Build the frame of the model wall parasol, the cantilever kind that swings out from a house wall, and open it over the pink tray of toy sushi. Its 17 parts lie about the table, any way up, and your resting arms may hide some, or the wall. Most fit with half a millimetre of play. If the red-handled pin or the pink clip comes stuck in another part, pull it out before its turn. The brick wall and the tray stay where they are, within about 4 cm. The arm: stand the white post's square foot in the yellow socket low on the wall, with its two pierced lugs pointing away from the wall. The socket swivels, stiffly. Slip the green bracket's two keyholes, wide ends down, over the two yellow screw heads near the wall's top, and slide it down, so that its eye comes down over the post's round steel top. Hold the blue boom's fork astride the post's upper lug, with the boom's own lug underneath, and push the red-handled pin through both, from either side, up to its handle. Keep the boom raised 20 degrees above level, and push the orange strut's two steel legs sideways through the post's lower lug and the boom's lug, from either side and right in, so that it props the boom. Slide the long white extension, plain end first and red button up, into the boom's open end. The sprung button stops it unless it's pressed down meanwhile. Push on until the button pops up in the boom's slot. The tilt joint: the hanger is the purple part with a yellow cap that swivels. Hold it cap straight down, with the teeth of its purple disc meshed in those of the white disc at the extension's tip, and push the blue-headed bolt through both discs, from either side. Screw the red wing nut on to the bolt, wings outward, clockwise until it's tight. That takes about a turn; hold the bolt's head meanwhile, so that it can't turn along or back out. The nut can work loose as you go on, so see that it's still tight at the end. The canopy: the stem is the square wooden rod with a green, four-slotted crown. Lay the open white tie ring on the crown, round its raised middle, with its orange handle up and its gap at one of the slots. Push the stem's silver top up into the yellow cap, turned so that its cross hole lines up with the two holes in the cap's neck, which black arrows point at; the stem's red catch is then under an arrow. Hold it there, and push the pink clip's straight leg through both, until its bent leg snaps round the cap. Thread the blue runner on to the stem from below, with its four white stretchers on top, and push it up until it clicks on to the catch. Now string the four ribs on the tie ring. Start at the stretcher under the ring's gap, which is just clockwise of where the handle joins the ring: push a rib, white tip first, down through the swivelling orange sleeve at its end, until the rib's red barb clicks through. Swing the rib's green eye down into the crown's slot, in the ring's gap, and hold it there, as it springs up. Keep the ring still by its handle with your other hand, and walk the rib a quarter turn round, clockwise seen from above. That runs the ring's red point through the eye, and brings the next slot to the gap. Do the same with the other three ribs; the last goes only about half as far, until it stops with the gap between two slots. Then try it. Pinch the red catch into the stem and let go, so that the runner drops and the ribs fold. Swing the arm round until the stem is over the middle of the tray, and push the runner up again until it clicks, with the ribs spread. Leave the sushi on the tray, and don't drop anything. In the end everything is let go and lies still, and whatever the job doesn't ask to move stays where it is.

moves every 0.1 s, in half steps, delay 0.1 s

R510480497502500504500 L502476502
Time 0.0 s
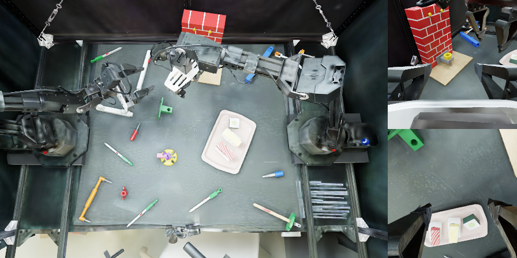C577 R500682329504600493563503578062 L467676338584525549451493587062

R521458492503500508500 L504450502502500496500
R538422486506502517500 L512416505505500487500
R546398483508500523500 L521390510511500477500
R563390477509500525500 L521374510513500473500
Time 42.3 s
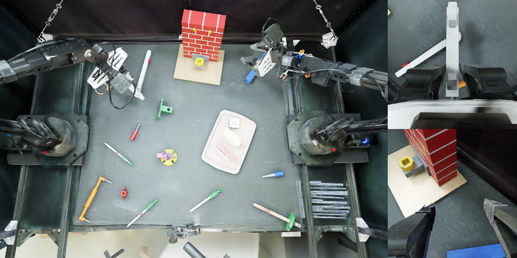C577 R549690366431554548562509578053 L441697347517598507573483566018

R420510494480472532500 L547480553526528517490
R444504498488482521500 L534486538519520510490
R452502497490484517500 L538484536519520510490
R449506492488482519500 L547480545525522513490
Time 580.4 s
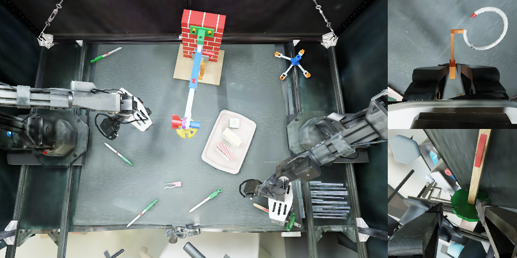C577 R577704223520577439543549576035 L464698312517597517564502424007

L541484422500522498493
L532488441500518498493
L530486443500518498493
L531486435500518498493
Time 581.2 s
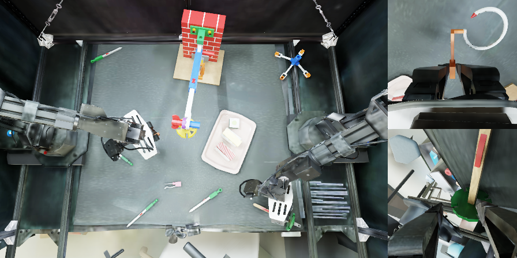C577 R577704223520577439543549576035 L473696290520597513546503411007

L535486421498522498493
L527488438498518498493
L529488439500518498493
L535488431500520498493
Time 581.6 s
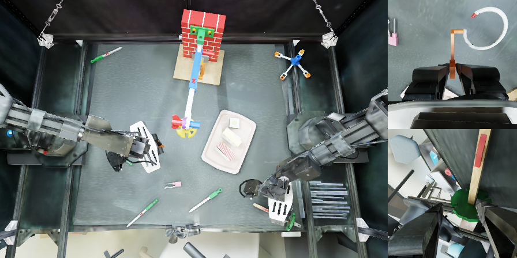C577 R577704223520577439543549576035 L477695280521597511538502407007

L541488418498524496493
L531486437498518496493
L535488439498516496493
L545492438498518498493
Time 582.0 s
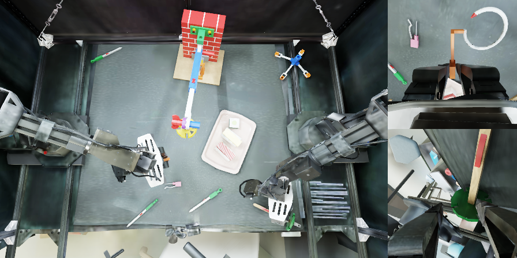C577 R577704223520577439543549576035 L482695269522597509528502404007

L554494425498522498493
L538494444498516498493
L547496451498514496493
L561502454498516496493
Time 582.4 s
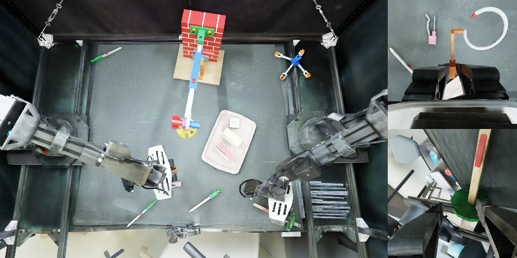C577 R577704223520577439543549576035 L489696260523597506519502402007

L572508449498518498493
L552500461498514496493
L550502463496514496493
L559510458496516496493
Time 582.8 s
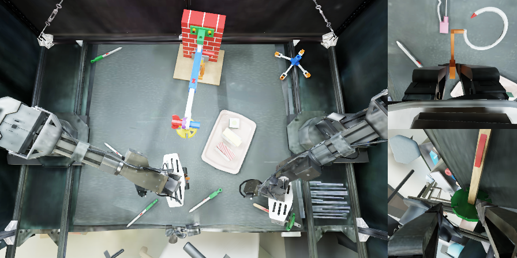C577 R577704223520577439543549576035 L499700254523597505510502401007

L571518455496516496493
L554506468498512496493
L547508475498510496493
L545512479498510496493
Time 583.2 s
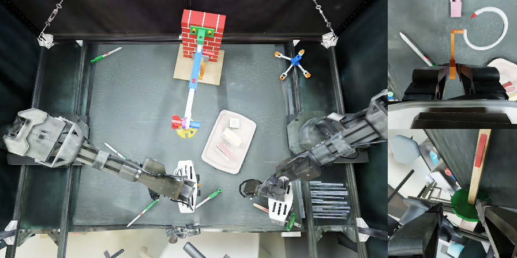C577 R577704223520577439543549576035 L508706249523597503503502400007

L543512478496510496493
L540506484497508494493
L531494489497504494493
L524492501497500494493
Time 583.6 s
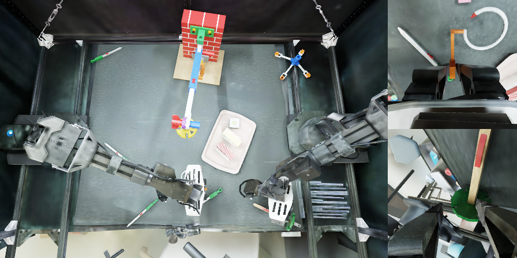C577 R577704223520577439543549576035 L512712246522597501498502400007

L519490506497500494493
L519494512499498494493
L515494510
L513496509
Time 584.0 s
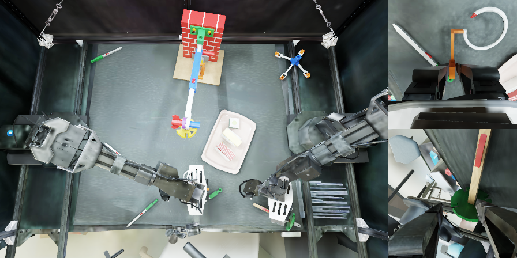C577 R577704223520577439543549576035 L514714247523597501498501400007

L513494509
L513496513
L511492511
L507486509
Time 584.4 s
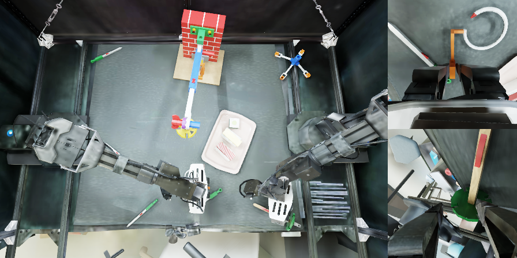C577 R577704223520577439543549576035 L515716248524597501499501400007

L505486507
L506482505
L506484505
L506482505
L508482505
L506484505
L506482505
L506480505
L506484505
L506482505
L506482505
L506482505
L506482505
L508482505
L508480505
L508482505
L508482505
L508482505
L508480503
L506482505
L506484505
L506482503
L506482503
L506490505498498498493
L507494509
L509498509498496498493
L505498507
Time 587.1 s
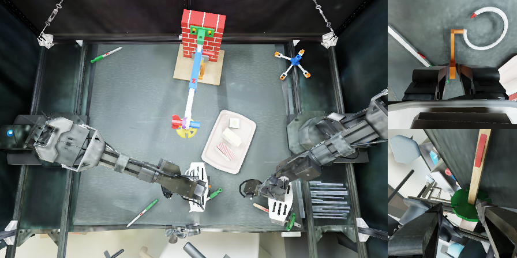C577 R577704223520577439543549576035 L515716249524597501500501400007

L505502509498496498493
L509504507
L507508507
L503510508
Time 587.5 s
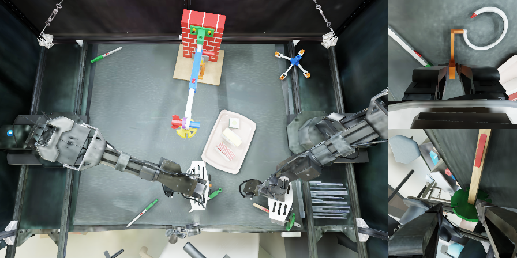C577 R577704223520577439543549576035 L516717250525597500501500400007

L504510504
L500512502
L500512500
L500512500
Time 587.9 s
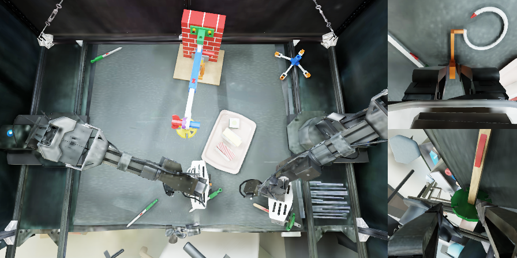C577 R577704223520577439543549576035 L517719250525597500501500400007

L500508502
L500508504
L500500500500500500493
hold
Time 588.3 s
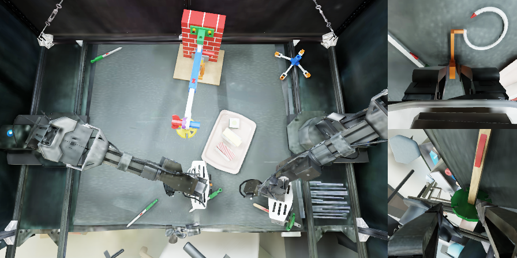C577 R577704223520577439543549576035 L517719250526597500500500400007

hold
hold
L500502502500500500525
L500500500500500500525
L500500500500500500519
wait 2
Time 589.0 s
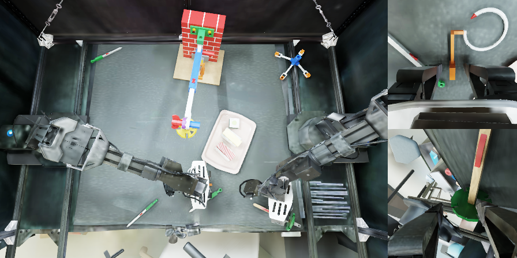C577 R577704223520577439543549576035 L517720250525597500500500400031

hold
L502496502
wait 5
R502496496505498494500 L496482502
R507492495511496489500 L490466501
R505486490520494486500 L486442501
R505486490526494487500 L484424496
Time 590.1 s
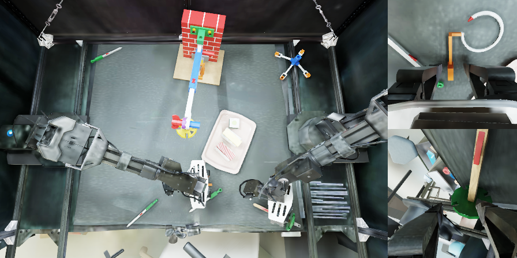C577 R577703223524579444546542578035 L515717251524597501501500400031

R503490492519494492500 L488438495
R500494496519494494500 L491446493
R498498498521496494500 L489450489
R500498498521498494500 L487450491
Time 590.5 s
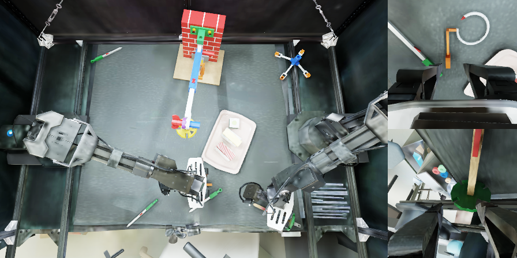C577 R577701222529584455547528584035 L514708252525597501502501400031

R500500498515498496500 L491458489
R508506501510496497500 L493474487
R512510501508496497500 L497484488
R514510499506496497500 L497488488
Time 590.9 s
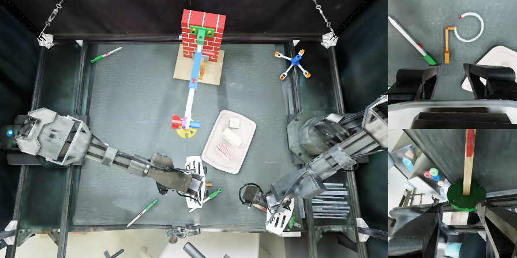C577 R578702223532587462546520586035 L513705252525597501502501400031

R516512500507496495500 L497488488
R514510499505498494500 L498486486
R514512501507498495500 L499488488
R512510501504498496500 L498486486
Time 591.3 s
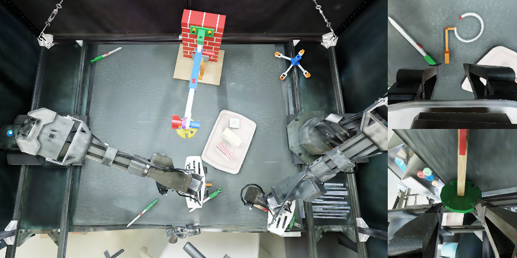C577 R580704223535587465545517588035 L513705253525597501502501400031

R508506501 L498486486
R506504501 L499488488
R506502499 L499486486
R504504500 L499488486
R506504501 L499486486
R506504501 L499488488
R506502501 L499490488
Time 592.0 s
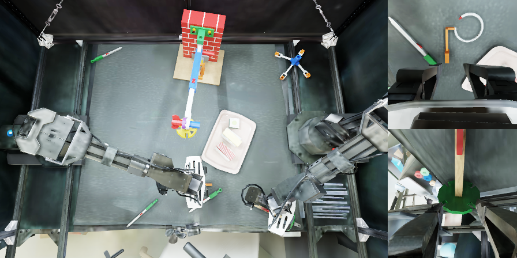C577 R581704223535587466545516588035 L513704252525597501502500400031

R506502501 L499492488
R506502501 L497494492
R506504501 L499494490
R506504501 L499494492
R504504500 L499494490
R506504501 L499496490
R506504501 L499496492
R506502501 L499494490
R506504501 L499496492
R506504501 L499496490
R506504501 L499496492
R506502501 L499496490
R506502501 L499496490
R504502500 L499496490
R504504502 L499496492
R504504502 L499494492
R504504502 L499496492
R504502500 L499496492
R504508498504500498500 L499496490
R504514498506500499500 L499494492
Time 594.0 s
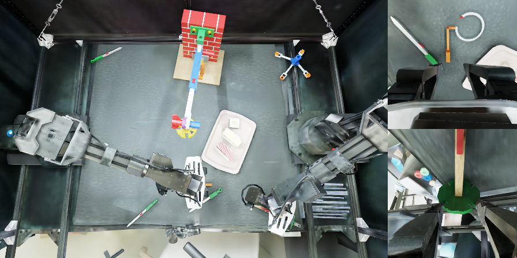C577 R581704223536587467545515588035 L513704252525597501502500400031

R502516496506500499500 L499494492
R501516494506498499500 L499496492
R499516494 L499496492
R499516494504498498500 L499496492
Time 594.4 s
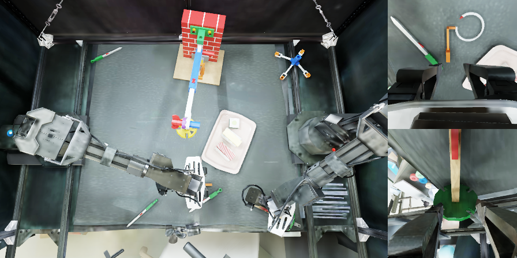C577 R582707223537588471544511589035 L513704252525597501502500400031

R499514492506500499500 L499496494
R499514492506500499500 L499496494
R499514492506498499500 L499496494
R502514496 L500496496
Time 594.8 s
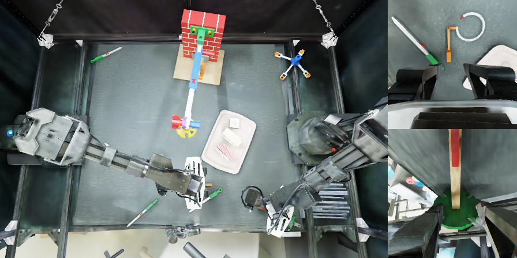C577 R582710223539588474544507589035 L513704252525597501502500400031

R502514498 L498496496
R504514500 L499496494
R506514503502500498500 L498498496
R508516503 L499496494
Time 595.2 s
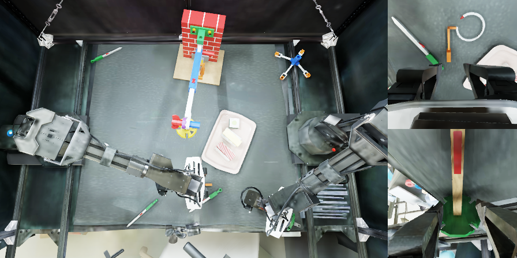C577 R582712222538589475544506589035 L513704252525597501502500400031

R508518501 L499498494
R508518501 L501496494
R506512501 L499496494
R506506503 L499496494
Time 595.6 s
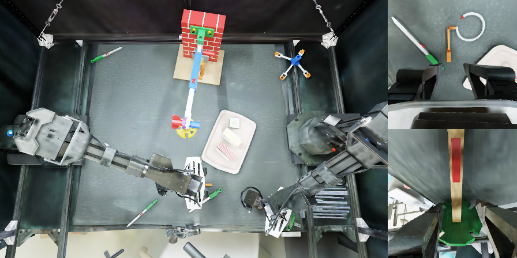C577 R583715222539589475545505589035 L513704252525597501502500400031

R506504503500500500464 L501496494
R508504503500500498464 L500496496
R506502503500498500478 L501496494
R504502502500498500491 L499496494
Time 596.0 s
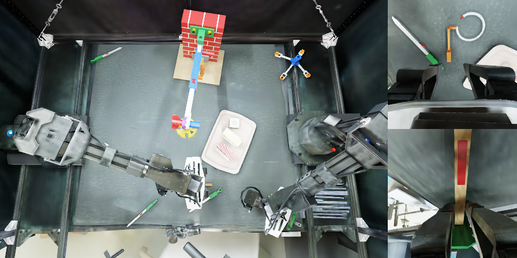C577 R583715222539589475545506589009 L513704252525597501502500400031

R504502502500498500491 L500496496
R506502503500498498491 L501496494
R504502502 L500496496
L500496496
